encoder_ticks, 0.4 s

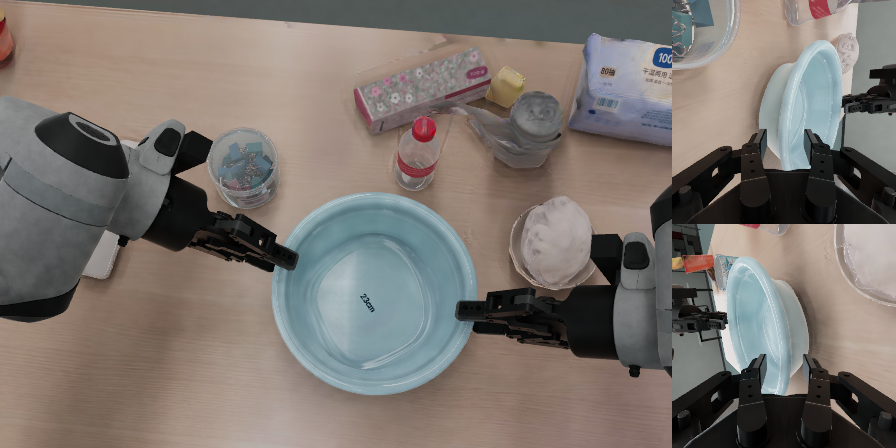R joints 26 4 -41 -163 73 119 -116, 303 -170 82, 9 82 -57, -13 -56 -82, 40. L joints 25 15 -27 -147 -63 125 20, 359 70 82, -18 -80 -58, -13 -56 82, 40. Camera 142 -16 883, 31 2 -95, 6 -100 0
2338,2095,1579,196,2877,3400,732,40,2328,2217,1743,372,1331,3471,2276,40

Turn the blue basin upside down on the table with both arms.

2338,2097,1580,197,2878,3400,732,36,2328,2218,1743,373,1331,3471,2276,36
